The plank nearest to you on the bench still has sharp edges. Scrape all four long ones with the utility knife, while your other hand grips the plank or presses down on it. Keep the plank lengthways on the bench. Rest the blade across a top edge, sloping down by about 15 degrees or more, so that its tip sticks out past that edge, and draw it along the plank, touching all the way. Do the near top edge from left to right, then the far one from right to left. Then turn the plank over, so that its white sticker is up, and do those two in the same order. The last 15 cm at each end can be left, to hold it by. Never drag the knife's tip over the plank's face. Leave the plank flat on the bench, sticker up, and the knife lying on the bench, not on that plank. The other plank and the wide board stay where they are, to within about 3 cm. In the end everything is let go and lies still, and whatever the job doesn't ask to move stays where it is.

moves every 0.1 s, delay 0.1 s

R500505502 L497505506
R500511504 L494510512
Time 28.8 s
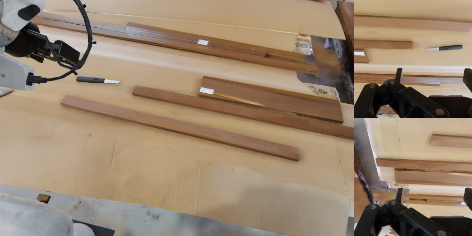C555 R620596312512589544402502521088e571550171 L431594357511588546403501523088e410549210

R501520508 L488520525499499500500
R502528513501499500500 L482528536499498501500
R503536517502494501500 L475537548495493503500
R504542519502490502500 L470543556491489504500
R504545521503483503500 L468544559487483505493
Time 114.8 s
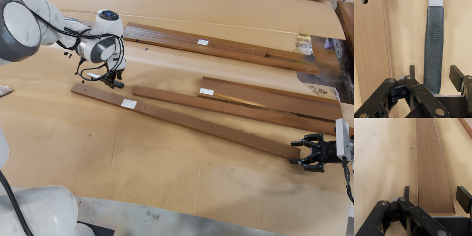C555 R604688344423557528535500594071e644554256 L431689433483598507542500591055e415558333

R503495500 L501491499
R507487498 L501482499
R513472495 L502464498
R519457493 L503448496
R524443489 L503431493
R526435486 L502420490
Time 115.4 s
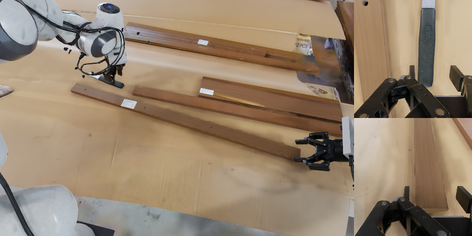C555 R609680344423557530535499594071e641550253 L433679434483598507541500591055e415554330

R523440485 L501425488
R519448484 L501435487
R512460486497499499500 L500452486
R508469489 L500465486
R503480493 L500481487
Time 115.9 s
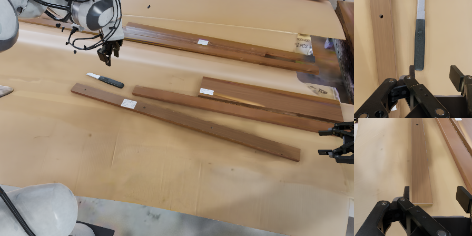C555 R618662341424558530536499593071e632539246 L434655434482598508541500591055e417545322

R500488495 L499491489
R498493497 L499497489
R497495498 L499499490
R497495498 L499499490
R498494499 L499499490
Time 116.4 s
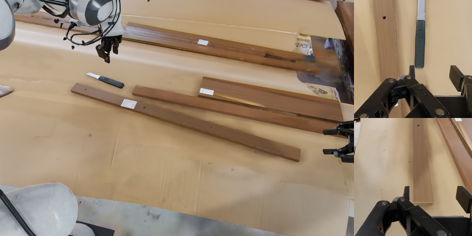C555 R618660340424559529535500594071e629537245 L435653434483598508541500591055e417544321

R499495499 L498498491
R500496499 L498497493
R500498500 L499497495
L500497498
hold
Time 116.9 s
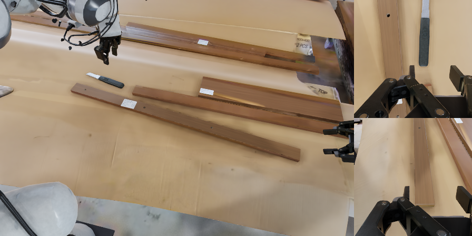C555 R618659340424558528535500594071e629537244 L434653431484598506542501591055e417543319

L501500502
L501502502
L501502502
L500502502
L500502502
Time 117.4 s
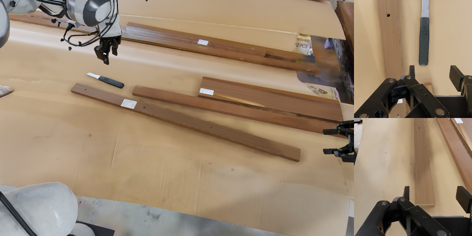C555 R617659340424558528535500594071e629537244 L434652431484598507542500591055e417542319

L500501502
L500501502
L500502502
L500502502
L501501502
L501501502
L501501502
L501501502
L501501502
L501501502
L501501502
L500501502
L500500502
L500500502
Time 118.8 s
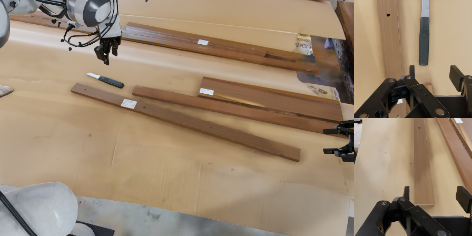C555 R618659340424558528535500594071e629537244 L434653431484598507542500591055e417542319

done
